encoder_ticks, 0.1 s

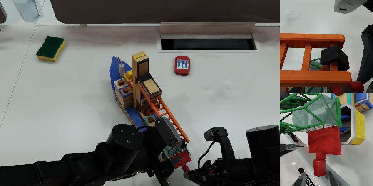R joints 15 59 31 -31 -45 9, 189 -126 113, 14 78 -61, 37 -61 -70, 27. L joints -57 90 47 16 4 3, 239 -81 134, 40 -77 -49, -88 -48 5, 45. Camera -3 -8 719, 57 2 -82, 3 -100 0
2215,2721,2405,1697,1536,2156,27,1397,3077,2581,2229,2091,2079,45

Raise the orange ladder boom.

2215,2721,2405,1697,1536,2156,28,1395,3075,2579,2240,2101,2081,45
